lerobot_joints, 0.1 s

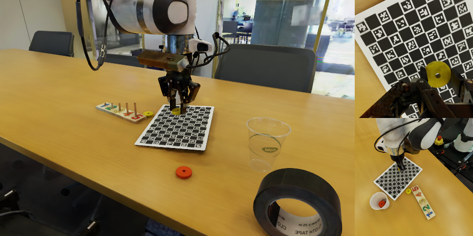R joints -7 21 -5 -116 2 139 1, 587 -124 73, 0 0 -100, 26 97 0, 37. Camera -9 -370 352, 83 35 -43, 39 -92 1
{"j1.pos": -7.0, "j2.pos": 21.4, "j3.pos": -5.3, "j4.pos": -116.4, "j5.pos": 2.3, "j6.pos": 138.7, "j7.pos": 1.1, "grip.pos": 42}

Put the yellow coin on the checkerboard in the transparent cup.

{"j1.pos": -7.2, "j2.pos": 21.6, "j3.pos": -5.3, "j4.pos": -116.1, "j5.pos": 2.4, "j6.pos": 138.4, "j7.pos": 0.8, "grip.pos": 0}
